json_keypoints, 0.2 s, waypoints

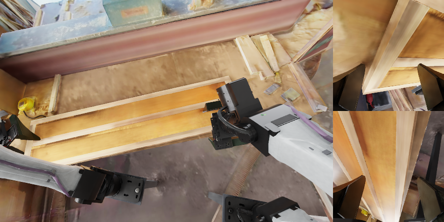R 241 -63 63, 37 12 -92, -87 -31 -39, 87. L 71 599 27, 23 -22 -95, 69 -65 32, 87. Camera 49 4 560, 40 16 -90, 18 -98 -9
{"right": {"points": [196.8, -77.5, 173.4, 287.3, -46.3, 83.4, 194.3, -79.4, 42.1]}, "left": {"points": [43.3, 625.9, 140.5, 108.3, 564.8, 44.0, 34.0, 633.8, 9.7]}}

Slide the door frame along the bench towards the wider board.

{"right": {"points": [196.5, -77.4, 173.5, 287.0, -46.3, 83.5, 194.0, -79.4, 42.2]}, "left": {"points": [53.1, 606.1, 142.4, 117.6, 544.4, 46.1, 42.5, 612.3, 11.6]}}
